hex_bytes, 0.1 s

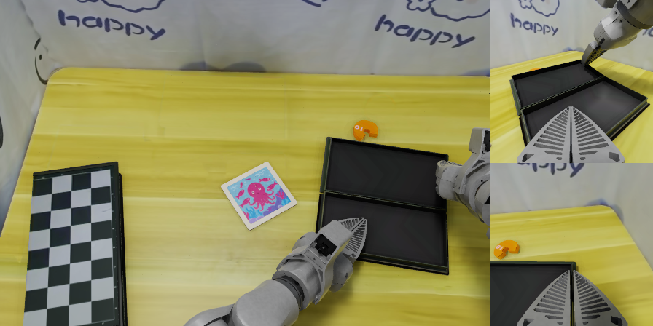R 395 828 479, 11 76 64, 99 -1 -17, 2. L 214 843 362, 61 46 65, 72 0 -69, 0. Camera 861, 0 86 51, 100 0 0

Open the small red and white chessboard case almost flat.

7EE7FF80E8017EE802FFF800800800800800800FFF
